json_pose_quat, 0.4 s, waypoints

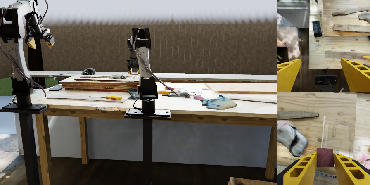R 546 -157 118, 48 7 -87, 15 -99 0, 36. L 278 354 305, 47 -1 -88, 2 -100 2, 94. Camera -956 -406 326, 96 14 -22, 14 -99 0
{"right": {"position": [0.546, -0.157, 0.118], "rotation": [0.019, -0.965, -0.074, -0.251], "gripper": 0.036}, "left": {"position": [0.278, 0.354, 0.305], "rotation": [0.009, 0.971, 0.012, 0.240], "gripper": 0.094}}

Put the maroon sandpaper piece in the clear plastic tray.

{"right": {"position": [0.564, -0.183, 0.113], "rotation": [0.006, -0.966, -0.034, -0.256], "gripper": 0.000}, "left": {"rotation": [0.009, 0.970, 0.012, 0.241]}}
